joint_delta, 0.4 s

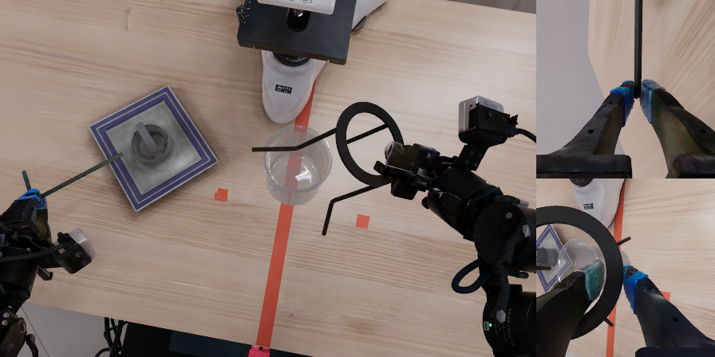R joints 9 31 -11 97 60 -12 -57, 342 -125 187, 55 45 -71, 7 -87 -50, 15. L joints 27 -35 5 70 38 23 -4, 234 342 76, 90 16 -41, -37 -22 -90, 5. Camera 130 -3 815, 24 4 -97, 17 -99 0

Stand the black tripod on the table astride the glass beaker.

R503483489481492511521485 L500500500500500500500495
